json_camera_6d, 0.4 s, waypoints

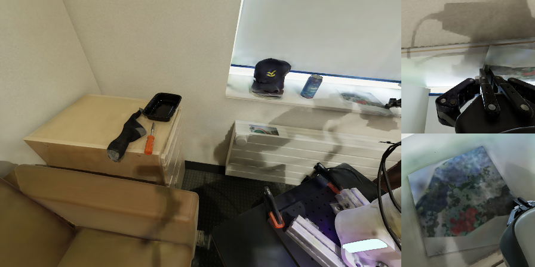R 1033 -153 873, 17 0 99, -96 -22 16, 9. Camera 489, 4 -74 -67
{"arm": {"position": [1.033, -0.153, 0.873], "rotation": [-0.215, 0.976, 0.033, -0.963, -0.218, 0.162], "gripper": 0.009}}

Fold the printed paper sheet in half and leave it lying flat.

{"arm": {"position": [1.031, -0.164, 0.862], "rotation": [-0.197, 0.980, -0.024, -0.960, -0.188, 0.206], "gripper": 0.000}}
